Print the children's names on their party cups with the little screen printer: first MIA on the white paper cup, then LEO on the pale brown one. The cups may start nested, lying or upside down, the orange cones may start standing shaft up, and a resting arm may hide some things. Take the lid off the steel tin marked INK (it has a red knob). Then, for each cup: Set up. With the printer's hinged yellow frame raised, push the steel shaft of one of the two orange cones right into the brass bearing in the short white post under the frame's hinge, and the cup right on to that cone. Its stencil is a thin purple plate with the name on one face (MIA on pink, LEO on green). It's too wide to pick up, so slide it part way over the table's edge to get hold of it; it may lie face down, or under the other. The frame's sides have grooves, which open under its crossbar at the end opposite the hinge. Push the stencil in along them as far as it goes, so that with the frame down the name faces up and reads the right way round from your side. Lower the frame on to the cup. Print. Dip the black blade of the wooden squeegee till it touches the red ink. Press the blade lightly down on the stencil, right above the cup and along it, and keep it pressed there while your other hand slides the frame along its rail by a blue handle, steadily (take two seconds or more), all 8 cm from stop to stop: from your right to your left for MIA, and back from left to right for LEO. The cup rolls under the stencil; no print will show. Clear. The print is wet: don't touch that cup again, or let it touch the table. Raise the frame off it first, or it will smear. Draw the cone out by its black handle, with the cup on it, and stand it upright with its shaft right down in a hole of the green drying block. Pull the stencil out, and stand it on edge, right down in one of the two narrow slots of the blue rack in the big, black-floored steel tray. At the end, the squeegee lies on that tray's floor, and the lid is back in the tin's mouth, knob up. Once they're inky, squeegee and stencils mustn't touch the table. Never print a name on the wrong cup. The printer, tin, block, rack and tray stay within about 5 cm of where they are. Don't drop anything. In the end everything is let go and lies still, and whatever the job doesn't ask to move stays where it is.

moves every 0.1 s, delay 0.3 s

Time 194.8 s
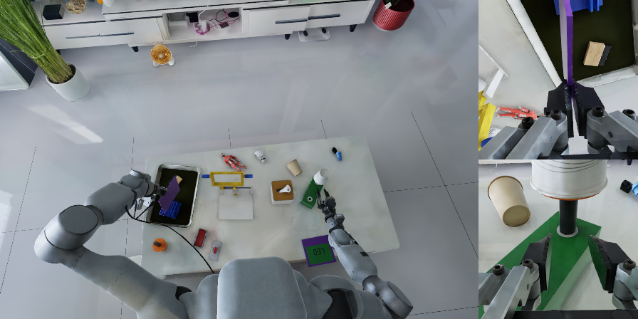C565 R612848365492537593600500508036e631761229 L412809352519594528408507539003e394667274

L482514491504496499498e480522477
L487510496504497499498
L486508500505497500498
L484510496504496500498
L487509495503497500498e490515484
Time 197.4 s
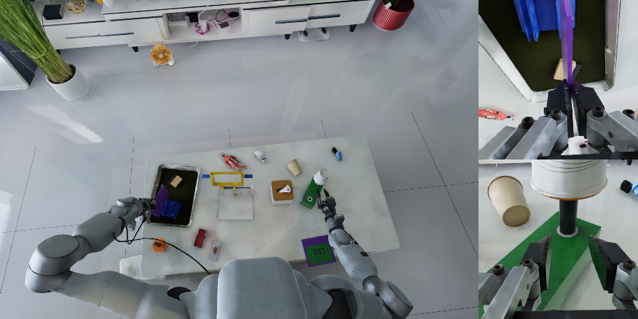C565 R612848365492537593600500508036e631761229 L396826346516587546404503528003e379685259

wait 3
L499502499
L499505499500499501498
L499507499
L502507499
L501507500
L500508500
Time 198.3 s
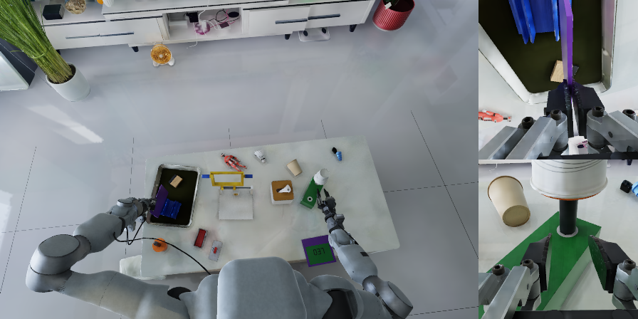C565 R612848365492537593600500508036e631761229 L395828346515587546404502527003e379686260

L500508500
L500508500
L500504500
hold
hold
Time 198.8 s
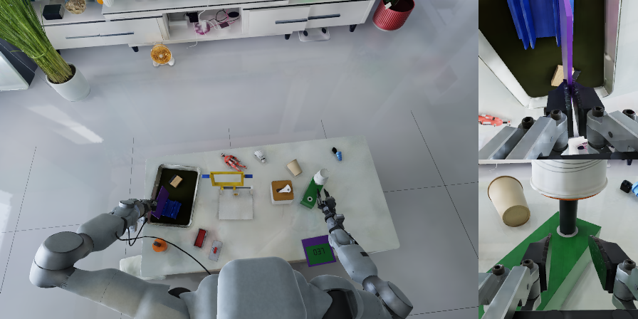C565 R612848365492537593600500508036e631761229 L395831345515587546404502527003e379688262

hold
L500506501
L500511501
L500515499
L500516499
L500510499500500500522
